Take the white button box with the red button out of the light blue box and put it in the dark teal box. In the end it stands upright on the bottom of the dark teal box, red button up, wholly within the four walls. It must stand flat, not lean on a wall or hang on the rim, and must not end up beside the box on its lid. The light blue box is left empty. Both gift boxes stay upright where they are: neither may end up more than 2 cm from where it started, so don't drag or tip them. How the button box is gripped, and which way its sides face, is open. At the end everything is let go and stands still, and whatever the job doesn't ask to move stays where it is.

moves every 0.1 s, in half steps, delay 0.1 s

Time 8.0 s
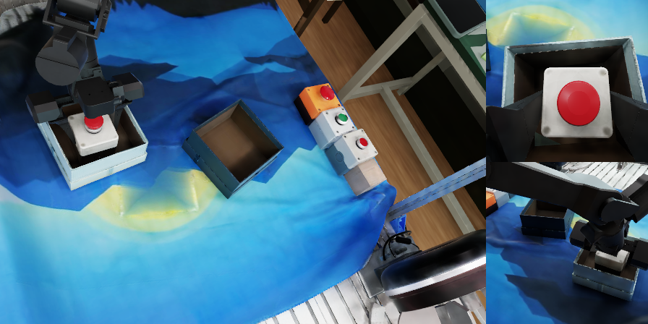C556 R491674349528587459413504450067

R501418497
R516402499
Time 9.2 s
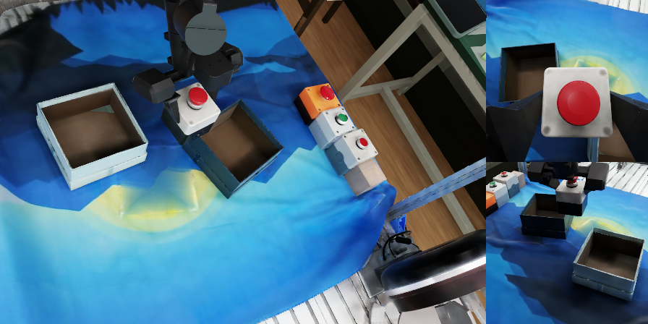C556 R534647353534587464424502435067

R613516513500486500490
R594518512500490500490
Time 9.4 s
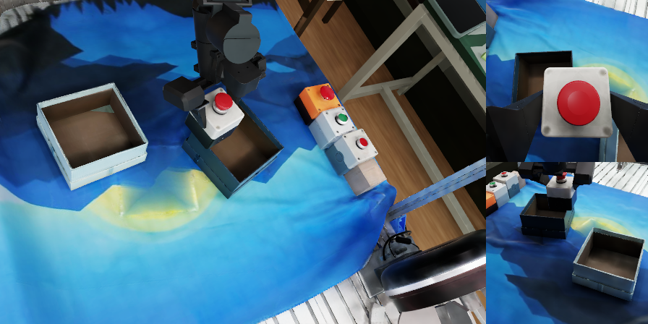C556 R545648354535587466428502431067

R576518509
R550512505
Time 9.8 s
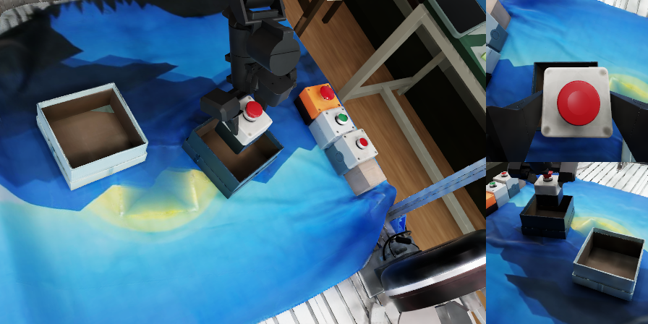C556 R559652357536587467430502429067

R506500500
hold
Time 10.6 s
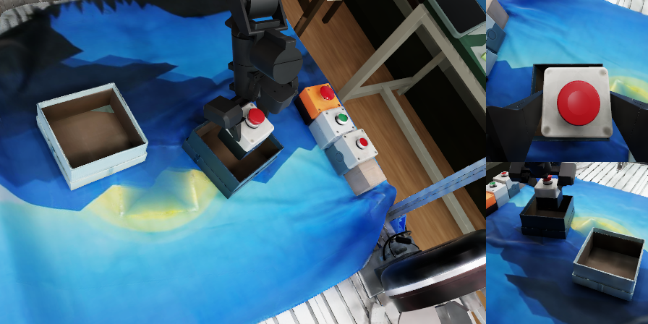C556 R561657356536587466430501429067

R501580502
R500564500
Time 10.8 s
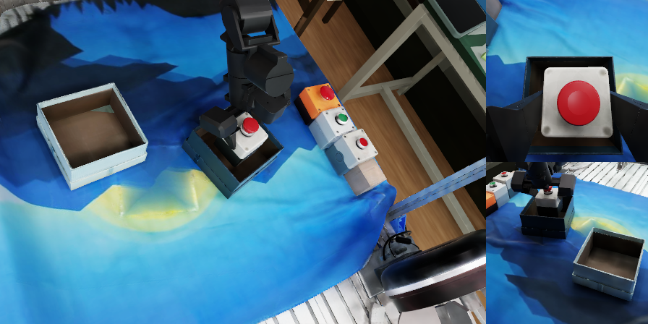C556 R561666356536587467430502429067

R500544500
R502532499
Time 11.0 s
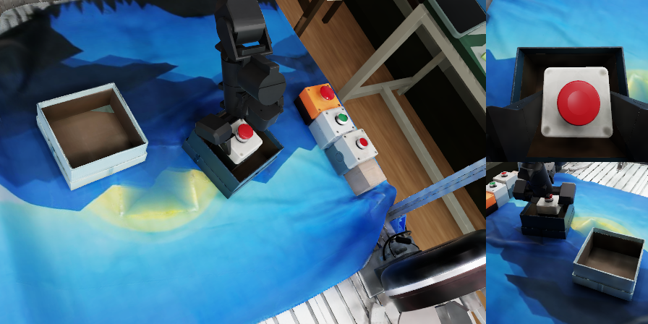C556 R561672356536587467430502429067

R503518501
R500514500
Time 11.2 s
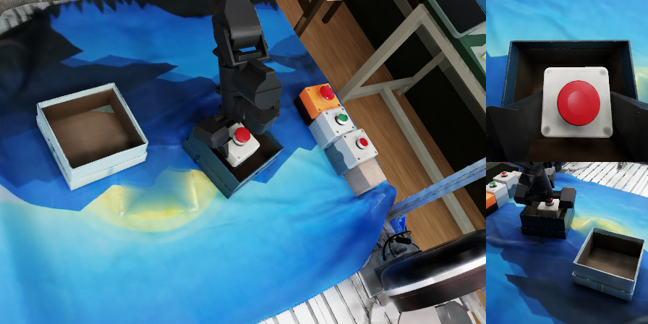C556 R561675356536587466430502429067

R500506500
R501504502
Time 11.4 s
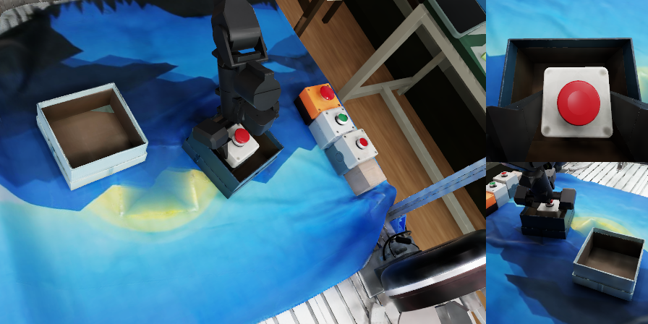C556 R561675356536587466430501429067

R503504501
R501504502
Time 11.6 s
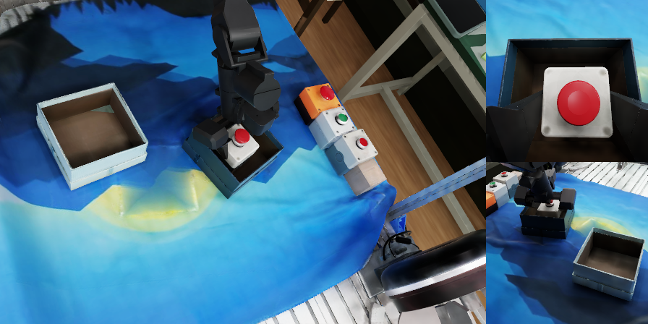C556 R561675356536587466430501429067

hold
R501504502
hold
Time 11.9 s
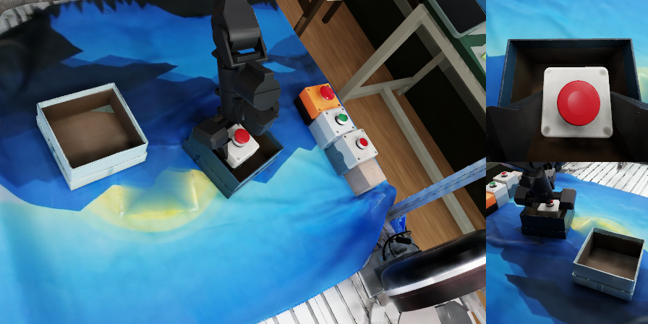C556 R561675356536587466430501429067

hold
hold
R500500500498502501520
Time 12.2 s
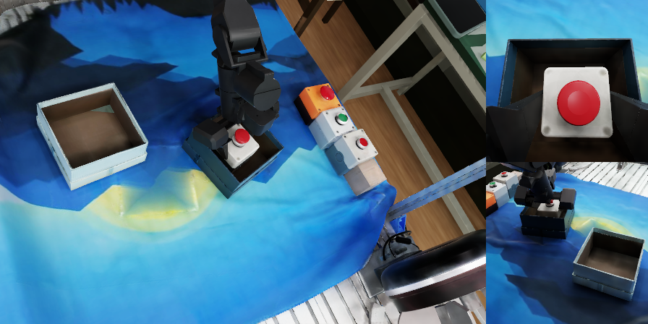C556 R561675356536587466430501429067

R500500500500500500520
R501502502500500500520
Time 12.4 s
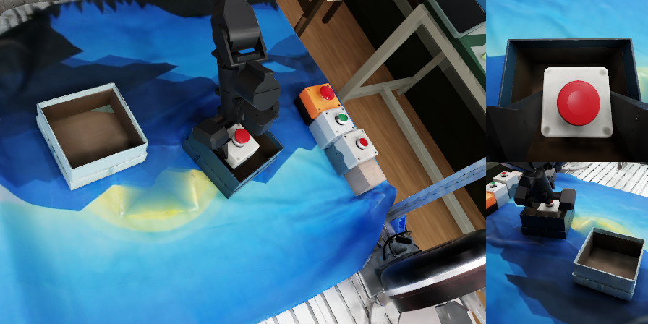C556 R561675356536587466429501429076

hold
hold
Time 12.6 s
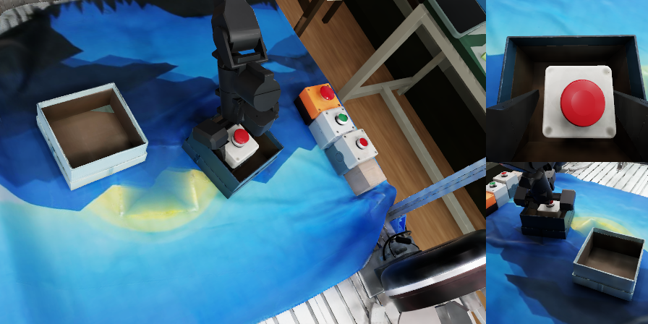C556 R561676357536587466430502429086

R499496498
hold
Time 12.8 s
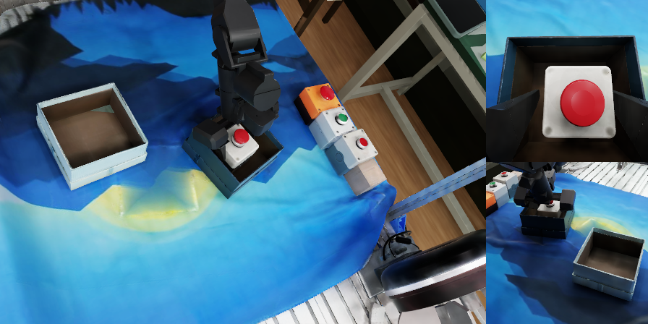C556 R561676357536587466430501429086

hold
R500480500
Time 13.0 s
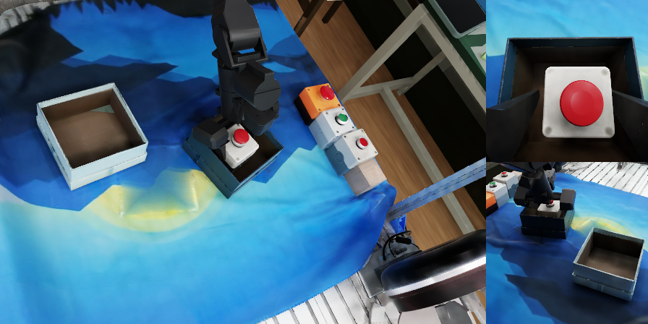C556 R561676356536587466429501429086

R500458500
R493422511
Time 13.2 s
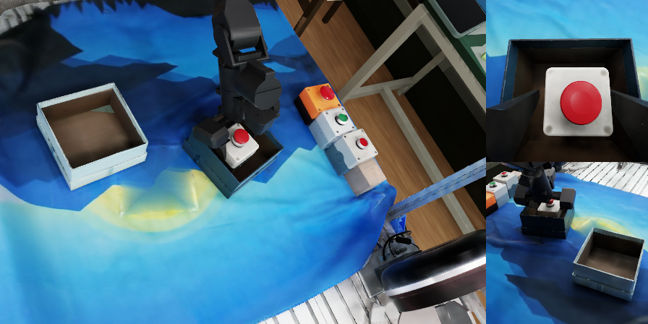C556 R561673356536587466429501429086

R488398523
R481414531
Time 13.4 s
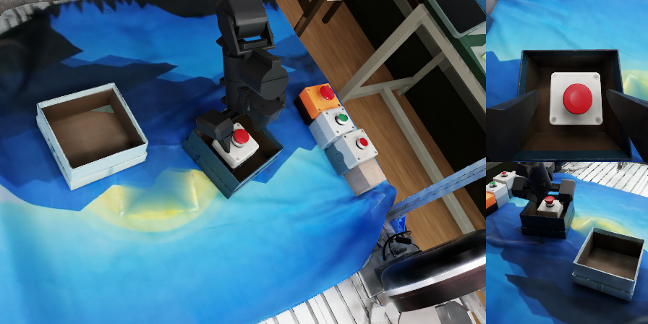C556 R560662358536587466429501429086

R477440534
R486476523
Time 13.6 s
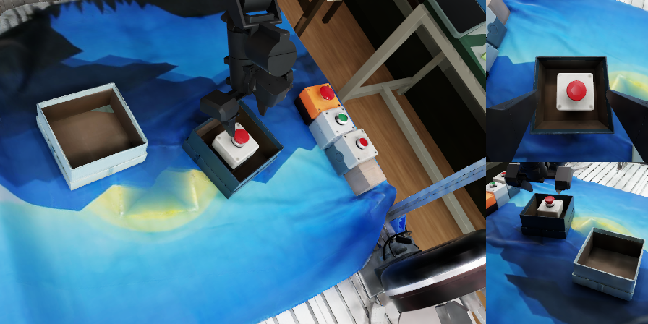C556 R559656360536587465429501429086

R494492508
hold
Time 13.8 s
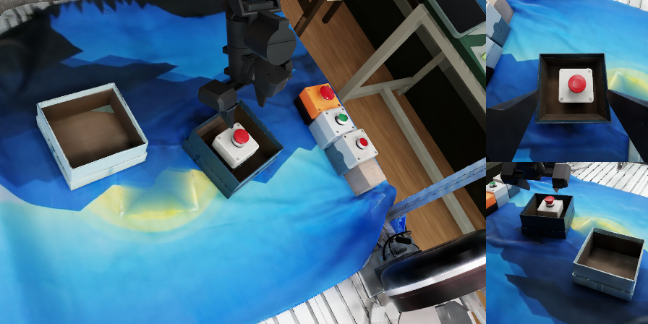C556 R558654362536587465429501429086

hold
hold
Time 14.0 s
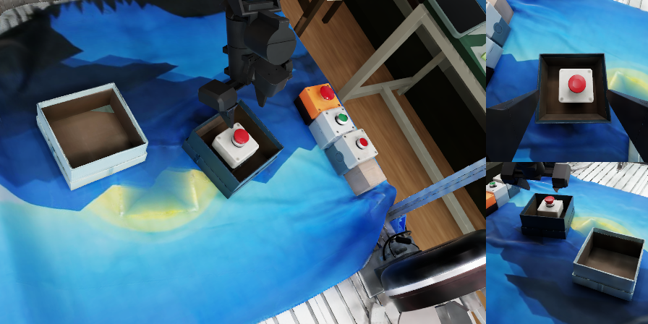C556 R558654362536587465429501429086

hold
hold
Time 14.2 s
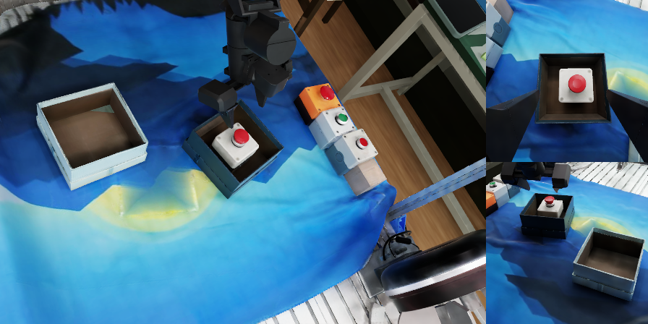C556 R558654362536587466429501429086

hold
hold
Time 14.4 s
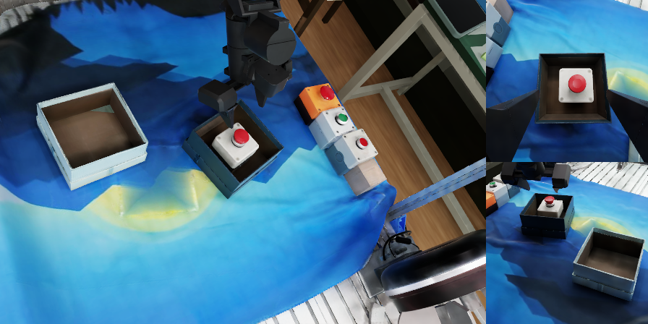C556 R558654362536587466429501429086

hold
hold
